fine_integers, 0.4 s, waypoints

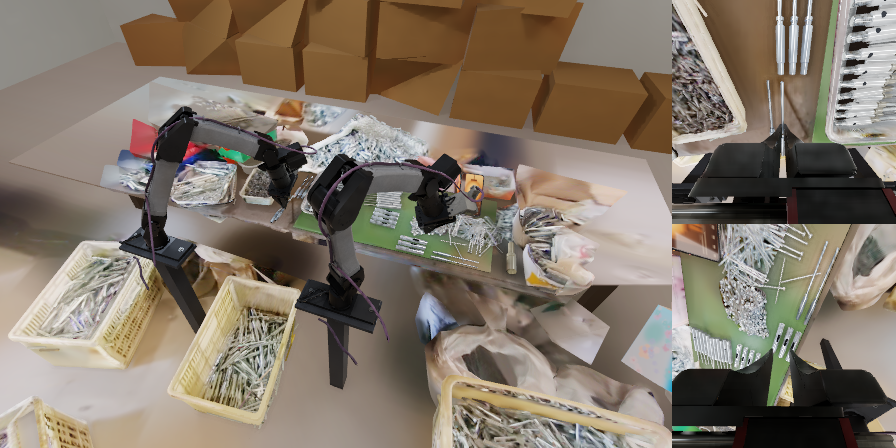R 267 -488 109, 35 -35 -87, -92 -33 -23, 25. L 287 0 31, 33 -1 -94, 0 -100 1, 3. Camera -500 -481 839, 66 25 -71, 35 -94 0
26692,-48796,10890,23770,-17667,7732,2497,28701,29,3098,30871,78,5310,274

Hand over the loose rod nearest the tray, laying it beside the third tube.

26516,-39766,14278,28071,-15178,9673,3322,33104,-5127,13536,26661,-1158,3994,0
